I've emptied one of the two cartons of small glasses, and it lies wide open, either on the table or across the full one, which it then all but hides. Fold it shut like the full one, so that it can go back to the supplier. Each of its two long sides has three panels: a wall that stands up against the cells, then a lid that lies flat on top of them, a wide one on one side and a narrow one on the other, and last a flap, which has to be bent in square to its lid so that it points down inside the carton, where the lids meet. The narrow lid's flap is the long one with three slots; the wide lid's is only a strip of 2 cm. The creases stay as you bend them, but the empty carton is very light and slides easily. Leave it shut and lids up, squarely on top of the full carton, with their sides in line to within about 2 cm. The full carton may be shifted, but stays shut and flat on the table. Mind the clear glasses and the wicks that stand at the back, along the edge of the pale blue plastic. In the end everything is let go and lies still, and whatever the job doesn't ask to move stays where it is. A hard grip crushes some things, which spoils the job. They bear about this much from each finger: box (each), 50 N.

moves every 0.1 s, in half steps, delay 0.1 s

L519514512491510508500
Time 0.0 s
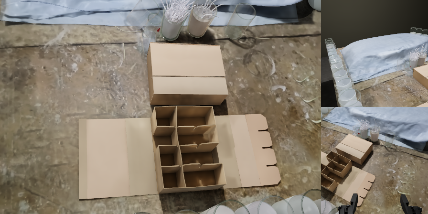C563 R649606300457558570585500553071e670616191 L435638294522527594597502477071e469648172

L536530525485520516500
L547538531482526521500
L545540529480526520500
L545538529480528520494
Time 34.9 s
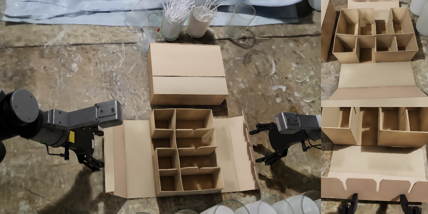C563 R601701323443582494489499599070e669608264 L501693312559581506511499401071e437612235

R480474500 L519470504
R483476500 L519472504
R481478498 L519474504
R480480497 L522476504
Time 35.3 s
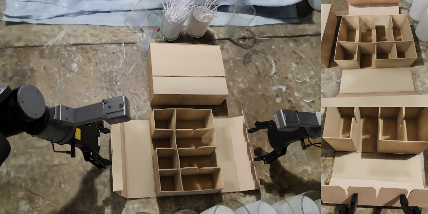C563 R598697323443582494489499599070e670607263 L504689312559581506511499401071e437611235

R478480499 L524474505
R482482501 L521478506
R487486500 L516482505
R490490500 L512488504
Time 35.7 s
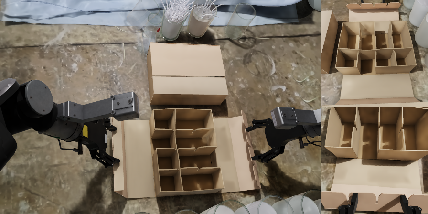C563 R595694322443582494489499599070e670606263 L508685312559581506511499401071e437610236

R491494498 L509490504
R490494500 L509490504
R492494501 L509490504
R492494501 L509490504
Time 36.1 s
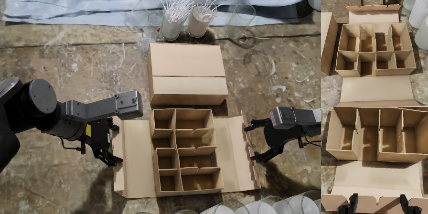C563 R594693322443582494489499599070e670606263 L509684313559581506511499401071e437610236

R493494500 L508492503
R490494500 L508492503
R492494501 L508490503
R492494501 L509490504
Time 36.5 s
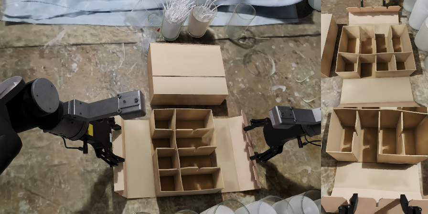C563 R593692322443582494489499599070e670606263 L510684313559581506511499401071e437610237

R490494500 L509490504
R490494500 L508490503
R490494500 L508490503
R490494500 L506492505
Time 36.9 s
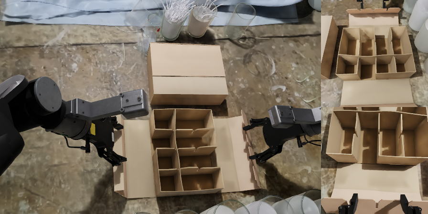C563 R592692322443582494489499599070e670606263 L511683313559581506511499401071e437610237

R493496500 L505494504
R494496501 L503494502
R494498501 L502496504
R494498501 L502496504
R497498500 L502496504
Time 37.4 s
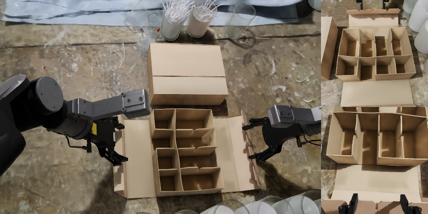C563 R592691322443582494489499599070e670606264 L512682313559581506511499401071e437610237

L500496503
hold
hold
hold
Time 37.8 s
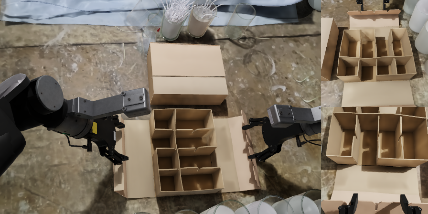C563 R591691322443582494489499599070e670606264 L512682313559580506511500401071e438610237

hold
R503498500 L512502501501500498486
R507496498499500502500 L523504503500502497486
R510496497 L532506501500502497491
R513496500499502502500 L532508501501502496500
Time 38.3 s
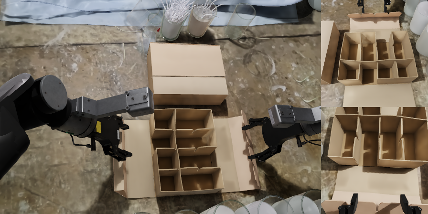C563 R591691322442581494488499599070e670605263 L515682314560580507511500401058e438610239

R512496501 L527508501
R514500501500502503500 L526510499498502496477
R516504502 L527512501498500496477
R520508503498502503500 L527514501501500496485
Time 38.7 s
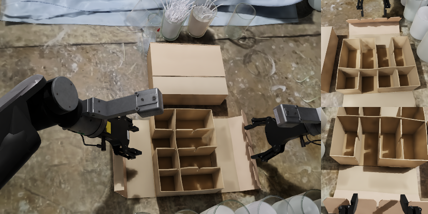C563 R593689322440580494488499599070e670605262 L520683315562578506510500400044e440612241

R520510500 L528514499501500496500
R520512500498502503500 L528514499
R518510499 L530514500498500496500
R521510498499502502500 L530514500499500494500
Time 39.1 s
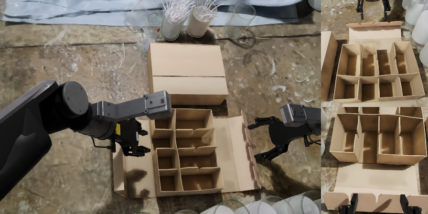C563 R595690322438578494489499599070e671605262 L526685315564576507510501401035e442615243

R514508498 L518512499
R518518499498502503500 L517514498500500497491
R520526500 L520518500498500496491
R524532498498502503500 L524520498499500494494e515526504
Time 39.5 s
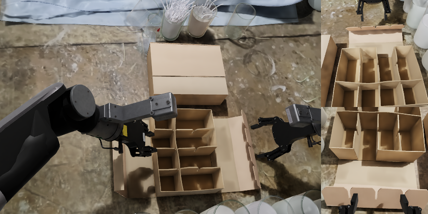C563 R598691323436576494489498599070e671606261 L530687316566575507510501401030e443617244

R521532496 L523522500e513528502
R524534495498500503500 L524522498499500494500
R520532497 L526520499499502494500
R515524496 L513516500
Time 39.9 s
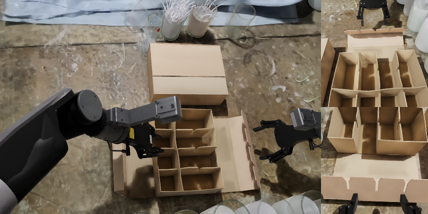C563 R601696323433574494489498599070e670608262 L535691316569572507510500401027e446621245

R512524497498500503500 L511514498
R514528495498500506500 L511518498
R516536495496502505500 L515520496
R516538495496502505500 L514522495
